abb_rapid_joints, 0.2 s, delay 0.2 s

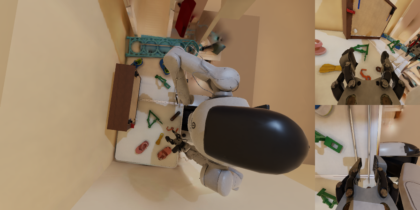R joints 3 -65 -61 -129 152 -29 -69, 127 -256 74, 0 -41 -91, -100 0 0, 33. L joints 131 -75 -78 -96 85 -25 44, 201 133 143, 84 -53 2, -51 -79 34, 73. Camera 323 -55 1189, 1 -4 -100, -99 -12 0
T_ROB_R: MoveAbsJ [3.5,-64.9,-61.1,-128.6,152.2,-28.9,-68.9], vmax, fine, tool0;
T_ROB_R: g_MoveTo 33.3;
T_ROB_L: MoveAbsJ [130.6,-75.3,-78.5,-95.7,85.0,-25.0,44.0], vmax, fine, tool0;
T_ROB_L: g_MoveTo 73.2;

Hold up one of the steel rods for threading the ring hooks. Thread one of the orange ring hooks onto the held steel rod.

T_ROB_L: MoveAbsJ [133.6,-73.4,-78.0,-103.2,94.0,-14.8,32.4], vmax, fine, tool0;
T_ROB_L: g_MoveTo 77.4;
